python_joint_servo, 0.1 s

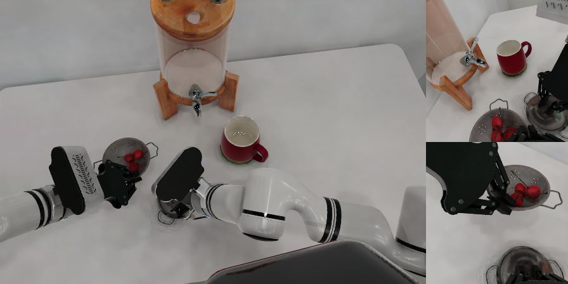R joints 39 127 -133 -82 13 63 29, 340 74 51, 40 35 -85, 67 -74 1, 15. L joints -37 -63 158 88 32 14 -70, 373 151 121, 36 -60 -72, -93 -20 -31, 6. Camera 111 50 772, 42 -10 -90, -22 -97 0
right.servo_j([0.674, 2.215, -2.316, -1.426, 0.219, 1.097, 0.498])
right.gripper.move(0.015)
left.servo_j([-0.639, -1.091, 2.753, 1.533, 0.556, 0.252, -1.221])
left.gripper.move(0.006)

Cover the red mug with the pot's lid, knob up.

right.servo_j([0.694, 2.179, -2.278, -1.545, 0.252, 1.209, 0.493])
right.gripper.move(0.000)
left.gripper.move(0.000)
